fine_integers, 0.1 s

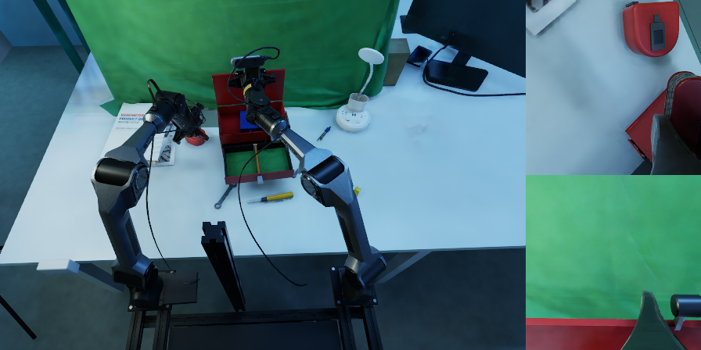R 585 4 306, 98 12 -18, 12 -99 1, 40. L 464 190 150, 34 -8 -94, 78 -53 33, 19. Camera -199 -25 914, 54 -1 -84, -2 -100 0
58536,379,30608,-23553,-1481,-19615,3964,46443,19027,15016,25267,13683,3893,1868

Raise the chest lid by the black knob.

55127,9,31200,-23810,-1178,-19355,3958,46433,19010,14996,25267,13683,3893,0
